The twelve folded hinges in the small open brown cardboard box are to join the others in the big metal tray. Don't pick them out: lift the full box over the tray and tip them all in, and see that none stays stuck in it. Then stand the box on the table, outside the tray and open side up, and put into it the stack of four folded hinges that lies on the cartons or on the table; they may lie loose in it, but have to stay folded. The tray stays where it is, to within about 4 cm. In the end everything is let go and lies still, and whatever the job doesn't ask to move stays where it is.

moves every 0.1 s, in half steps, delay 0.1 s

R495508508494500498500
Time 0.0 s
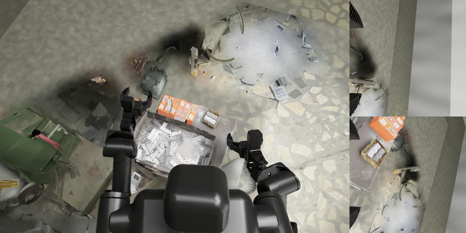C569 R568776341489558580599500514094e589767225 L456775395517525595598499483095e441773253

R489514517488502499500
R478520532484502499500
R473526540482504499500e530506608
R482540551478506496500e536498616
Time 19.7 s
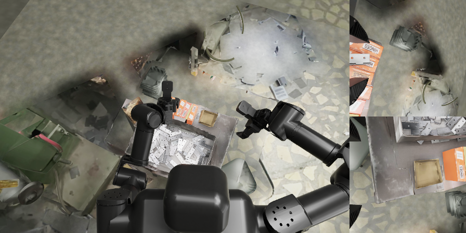C569 R575797353469593519549499587091e634707279 L489801390503581559600500495055e455763287

R510498493505504512500 L502508502484498501493
R510500495505504508500 L500506504488498501495
L500502502494498500500
hold
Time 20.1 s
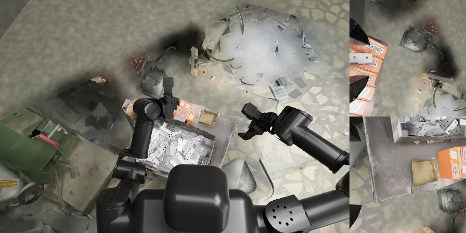C569 R577797352465591522551499586091e636706274 L490803390502586552600500496049e455759292

hold
hold
hold
L500508498500500500495
L500518494500500500495
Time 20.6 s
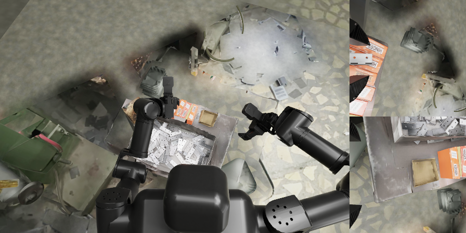C569 R577797352464591523551499586091e637706274 L490803391502586551600500497048e455759292

L497530488500498500493
L497534488500498500495e465506490
L497532492e460500499
L492534495
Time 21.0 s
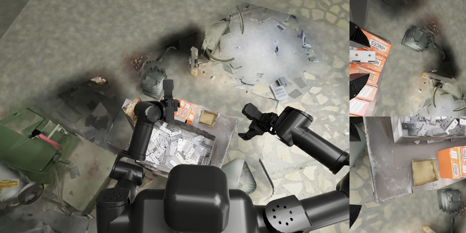C569 R577797352464591523551499586091e637706274 L490808389502586552600499498042e452760291

L500524498
L498520498
L498514498498500500476e478494506
L498508496498500500476e478494506
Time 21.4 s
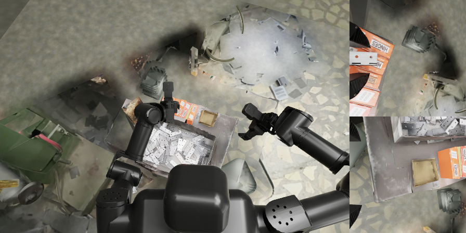C569 R577797352464591523551499586091e637706274 L490812389502586552600499498039e449760291

L492502501500500504482
L498502498500500502493
L500502498500500500495
L500502498500502500495
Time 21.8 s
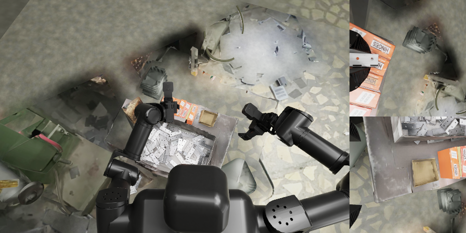C569 R577797352464591523551499586091e637706274 L489812389501586551600499498023e447760291

L500502498500502500495
L504488498500500500505
L508474495
L532464494500502500500
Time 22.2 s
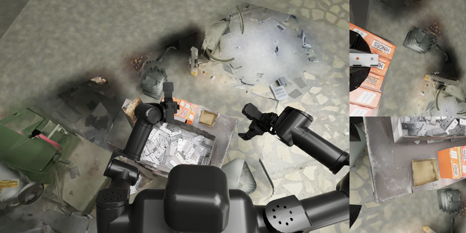C569 R577797352464591523551499586091e637706274 L490810388501586551600500498022e447759292

L551462490502504500500e507490516
L569472485502508498500e505488516
L565486485502510502500
L549494489500506502500
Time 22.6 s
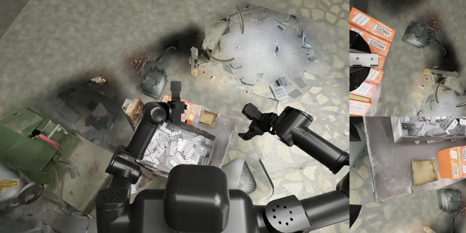C569 R577797352464591523551499586091e637706274 L502805385504586551600500494022e450758294

L553496488500506500500
L559500486502506500500e507488514
L545500487e491486517
L537500489500506502500
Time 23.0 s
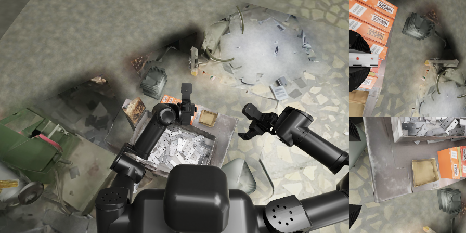C569 R577797352464591523551499586091e637706274 L513805382506586551599499490022e454757295

L547500489500508502500
L567498483500510500500
L563498484502510500500e515484517
L555498486502510500500e508480522
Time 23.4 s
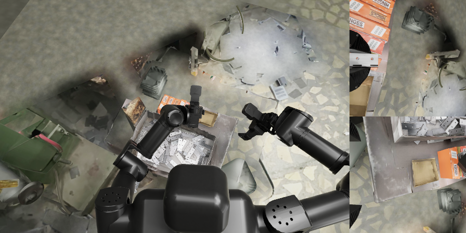C569 R577797352464591523551499586091e637706274 L522805380508586551599499485022e456755297

L549502489502510502500
L545506491500508502500
L547506489500508500500
L541508491502508500500e505480520
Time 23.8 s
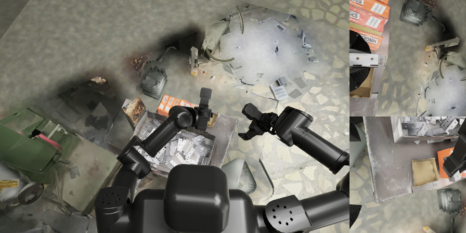C569 R577797352464591523551499586091e637706274 L532805377511586551598499479022e459753300

L537512491502510500500e500478522
L526514496502510504500
L524516494500508502500
L518508495
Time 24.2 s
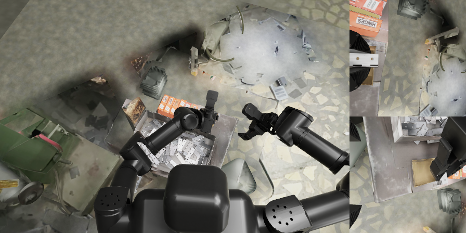C569 R577797352464591523551499586091e637706274 L539808376514585550596500473022e461750302

L514506497502506500500
L516508499502508500500e495482516
L512508497e493480519
L504506504502504502500
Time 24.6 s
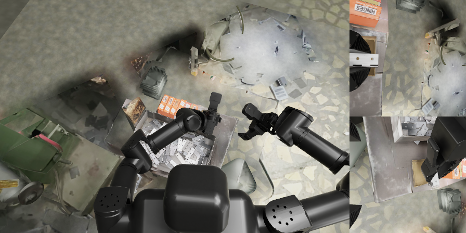C569 R577797352464591523551499586091e637706274 L543810374517585550595499469022e462748304

L506506500500506502500
L508506499500506500500
L510504499502508500500
L510506497502508500500
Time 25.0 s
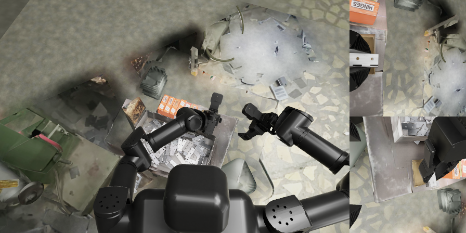C569 R577797352464591523551499586091e637706274 L544811374519585549594499466022e462746305

L508504497500508500500e495482514
L506504500e495480516
L498500506
hold
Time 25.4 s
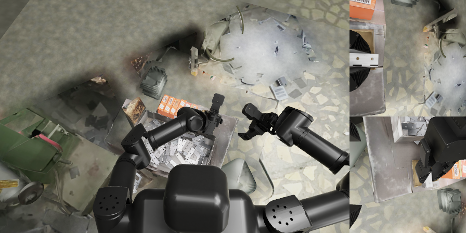C569 R577797352464591523551499586091e637706274 L546812374521585548592499462022e461744307

hold
hold
L498508502506502498500
L496516502512500497500
L494526496514500495500
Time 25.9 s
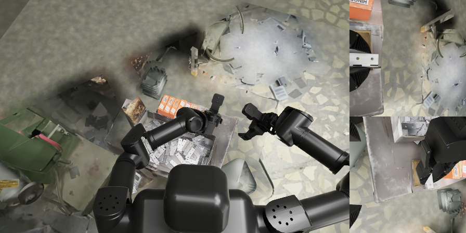C569 R577797352464591523551499586091e637706274 L546813375522582552592500462022e460745306

L499528492514502493500
L495522486510500497500
L495516480
L495512484498502500500e488498503
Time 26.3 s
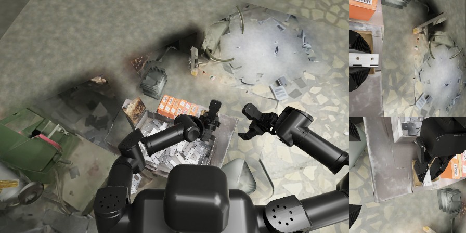C569 R577797352464591523551499586091e637706274 L545816374524578558592500462022e456748304

L491512489494502502500e493490509
L492512499490500505500
L492516505486500507500
L498508506490500505500
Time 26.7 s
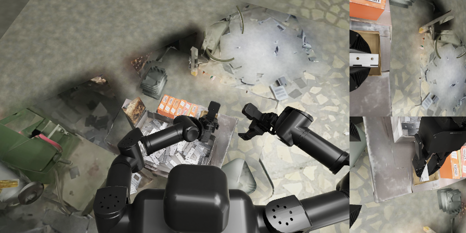C569 R577797352464591523551499586091e637706274 L543820372522582553592500461022e456747305

L499504508
L498510504496500500500
L498514504
L498512504496500502500
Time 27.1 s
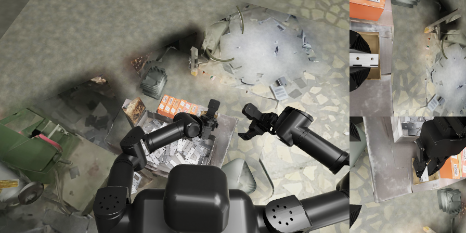C569 R577797352464591523551499586091e637706274 L542822373521584549592500461022e459746306

L498512504
L500510504496500500500
L500504502e503488508
Le501490508
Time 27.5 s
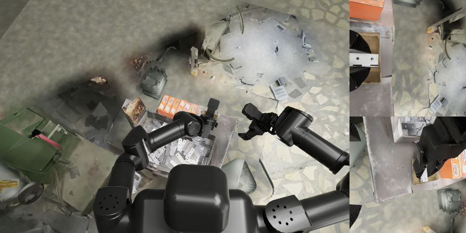C569 R577797352464591523551499586091e637706274 L542824373520586547592499462022e460745306

hold
hold
hold
hold
L500500500502500500514
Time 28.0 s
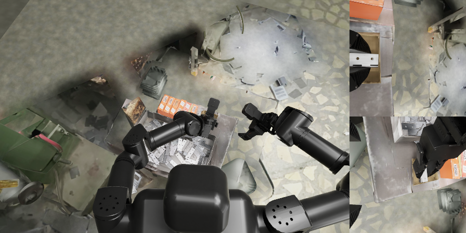C569 R577797352464591523551499586091e637706274 L542824373520586547592500461022e460744307

L500500500500500500505
hold
L500504496
L500504496
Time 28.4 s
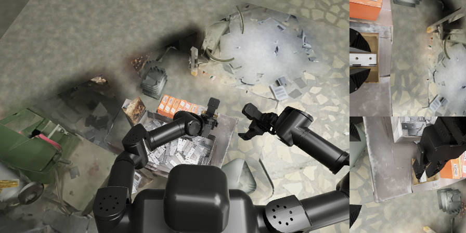C569 R577797352464591523551499586091e637706274 L542823374520585548592500461026e460744307

L500504496
L498490496
L498476496
L498454498502500500507
L496440500504500500507
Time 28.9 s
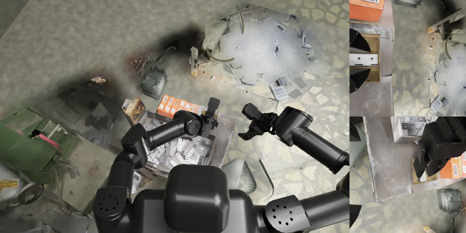C569 R577797352464591523551499586091e637706274 L542819373519586548592500462028e457743308

L488436497508500495526
L479434493510500495522
L469436486512500493540
L471434480514502493532
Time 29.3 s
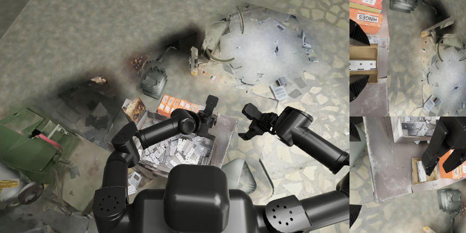C569 R577797352464591523551499586091e637706274 L538806372522582553592501462056e449743308

L471448484512500495538
L479456485510500493525
L487476493504500496515
L496492496502500500506
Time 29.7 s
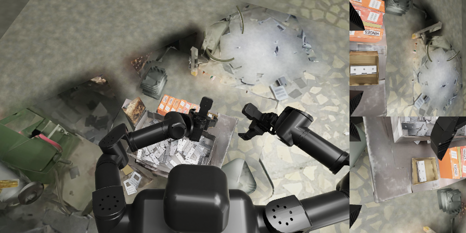C569 R577797352464591523551499586091e637706274 L533798370524578558592500462092e440744306

hold
hold
hold
hold
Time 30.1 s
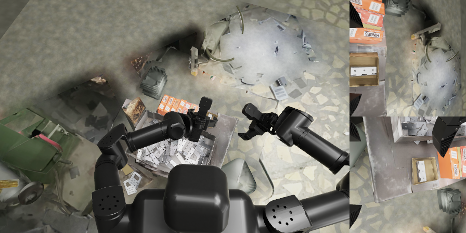C569 R577797352464591523551499586091e637706274 L532798369524577559592501462095e439744306

hold
hold
hold
hold
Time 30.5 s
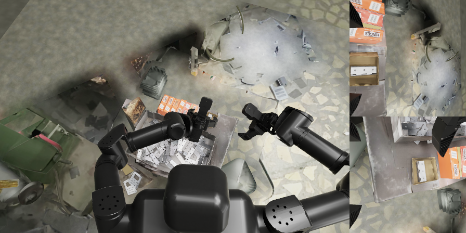C569 R577797352464591523551499586091e637706274 L533798369524577559592501462095e439744306

hold
hold
hold
hold
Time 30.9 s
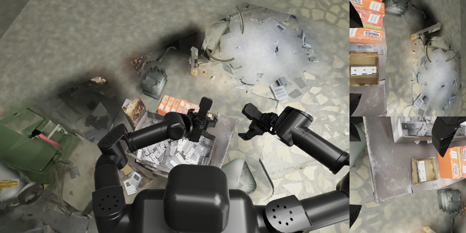C569 R577797352464591523551499586091e637706274 L533798369524577559592501462095e439744306

hold
hold
hold
hold
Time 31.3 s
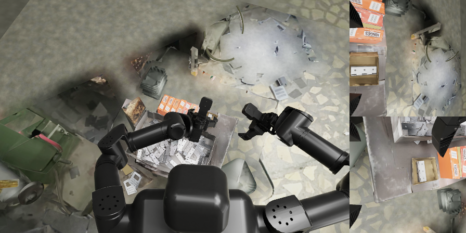C569 R577797352464591523551499586091e637706274 L533798369524577559592501462095e439744306

done
